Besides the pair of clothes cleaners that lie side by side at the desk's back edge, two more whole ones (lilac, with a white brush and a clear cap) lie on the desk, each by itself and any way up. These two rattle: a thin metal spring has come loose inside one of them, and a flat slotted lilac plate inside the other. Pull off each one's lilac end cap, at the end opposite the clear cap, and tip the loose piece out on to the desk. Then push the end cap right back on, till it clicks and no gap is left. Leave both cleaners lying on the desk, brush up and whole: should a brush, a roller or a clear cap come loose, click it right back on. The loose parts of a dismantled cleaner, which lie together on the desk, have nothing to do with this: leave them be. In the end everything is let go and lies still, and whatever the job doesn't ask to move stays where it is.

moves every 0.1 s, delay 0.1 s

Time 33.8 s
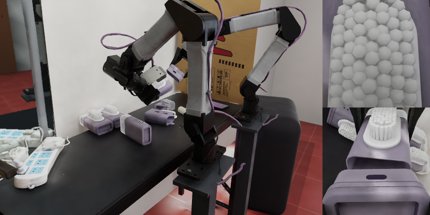C519 R516552511430561463430451552069 L492567500539545580559555440072

R500504500 L502495501504501499490
R500502500
hold
hold
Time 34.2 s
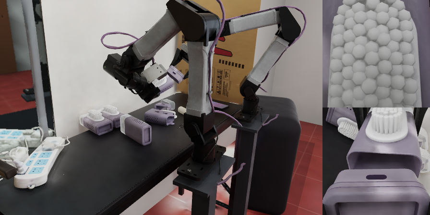C519 R516553512430562464430451552069 L493566500541541581558557442072

hold
L500502499
hold
hold
hold
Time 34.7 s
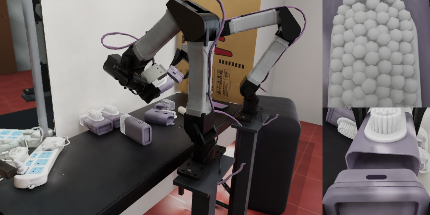C519 R516553512430562464430451552069 L493566500541541581559556442072

hold
R497501497
R493503495
R491503494
R492502496
R493500499
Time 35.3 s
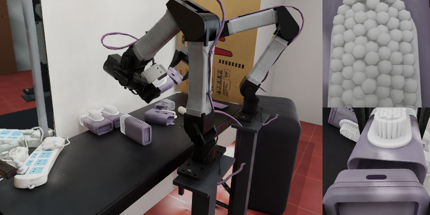C519 R514555510431562463429452551069 L493566500541541581559556442072

R494499499
R495496498
R496494497
R496491499
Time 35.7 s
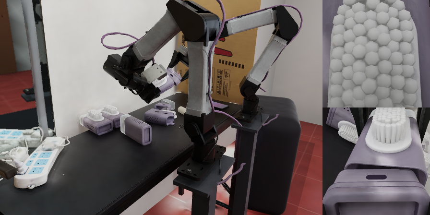C519 R513555509431562463429452552069 L493566500541541581559556442072

R494489501
R492487504
R491484506
R492485506
